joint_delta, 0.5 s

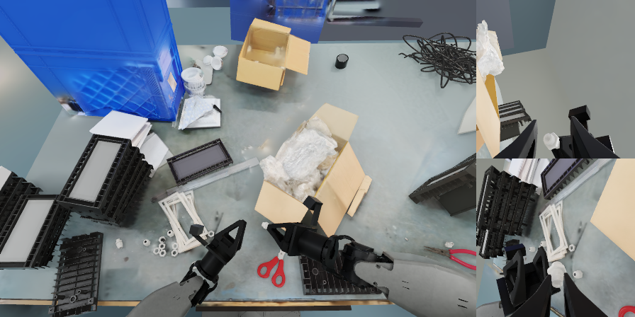R joints -18 -62 70 131 -100 2 -23, 333 -22 214, 48 71 -52, 17 -65 -74, 11. L joints -15 41 -44 -103 107 -11 51, 347 60 194, 70 -58 41, -38 19 91, 29. Torso joints -102. Base. Head 0 58. Camera 160 62 819, 53 1 -85, 2 -100 0

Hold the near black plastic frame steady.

R501454474514447417418494 L535533471451331481350480 B500500500
